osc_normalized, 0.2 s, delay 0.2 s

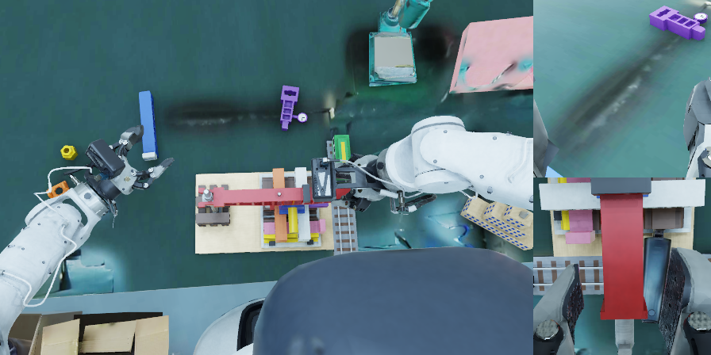R 366 -94 196, 4 51 -86, 100 -5 1, 45. L 493 253 159, 64 -77 -3, -76 -63 -15, 76. Camera 170 52 1050, 26 -2 -97, -7 -100 0

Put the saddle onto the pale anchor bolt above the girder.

[0.000, 0.000, 0.000, 0.000, 0.000, 0.000, 0.25, 0.074, 0.161, -0.011, 0.004, 0.055, 0.232, -0.27]
